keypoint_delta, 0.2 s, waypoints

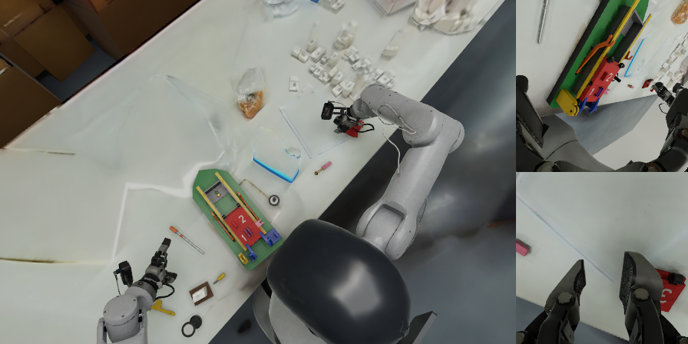R 348 1097 544, -28 96 2, 30 7 95, 35. L -289 948 10, 19 75 64, 5 -66 75, 119. Camera 1186, 0 95 30, 100 0 0

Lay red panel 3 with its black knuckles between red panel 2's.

R524491518526509510532505498 L500500500500497503500503497
